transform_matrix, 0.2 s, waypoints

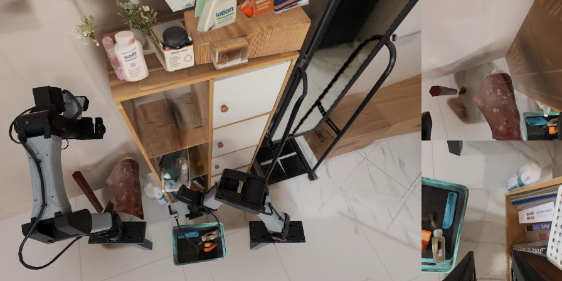R 114 58 464, 8 43 -90, 93 29 23, 30. L 280 359 864, 48 2 -88, 3 -100 0, 98. Camera -138 -42 1548, 48 -1 -88, -1 -100 1
right matrix: -0.361 0.929 0.084 0.114 0.852 0.292 0.434 0.058 0.379 0.228 -0.897 0.464; gripper: 0.030
left matrix: 0.878 0.029 0.478 0.280 0.024 -1.000 0.016 0.359 0.478 -0.003 -0.878 0.864; gripper: 0.098

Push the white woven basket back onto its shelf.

right matrix: -0.322 0.924 0.207 0.177 0.881 0.212 0.422 0.064 0.346 0.318 -0.883 0.486
left matrix: 0.877 0.029 0.479 0.280 0.024 -1.000 0.017 0.359 0.479 -0.003 -0.878 0.864
